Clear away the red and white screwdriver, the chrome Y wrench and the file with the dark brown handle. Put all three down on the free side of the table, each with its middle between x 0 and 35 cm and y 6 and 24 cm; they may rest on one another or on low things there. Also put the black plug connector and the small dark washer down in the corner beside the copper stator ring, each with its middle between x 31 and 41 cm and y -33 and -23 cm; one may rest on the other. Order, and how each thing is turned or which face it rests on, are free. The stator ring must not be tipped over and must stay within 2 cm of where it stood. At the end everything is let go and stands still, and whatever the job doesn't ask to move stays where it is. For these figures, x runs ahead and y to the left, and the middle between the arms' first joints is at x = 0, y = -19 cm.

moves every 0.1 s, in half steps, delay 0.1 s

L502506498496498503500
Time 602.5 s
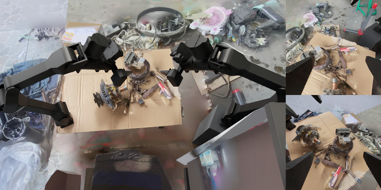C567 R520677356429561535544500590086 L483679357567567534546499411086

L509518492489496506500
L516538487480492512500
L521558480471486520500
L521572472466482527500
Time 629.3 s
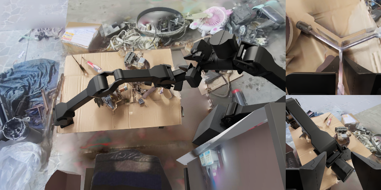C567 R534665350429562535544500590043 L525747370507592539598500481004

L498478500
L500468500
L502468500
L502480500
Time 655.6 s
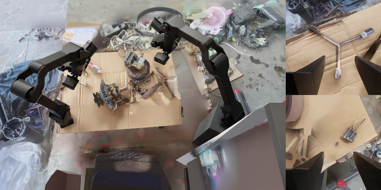C567 R527733402499600499548501587051 L410735372465593507532505595050

done
